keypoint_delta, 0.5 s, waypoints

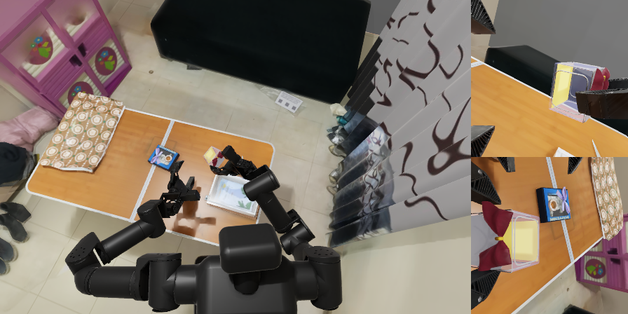R -80 1153 482, -64 62 45, 57 0 82, 80. L -217 1169 451, 25 34 91, 35 84 -41, 107. Camera 1317, 1 92 39, 100 -1 0

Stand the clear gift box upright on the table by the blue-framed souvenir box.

R500500500524500533477500466 L592518502502453539527435480
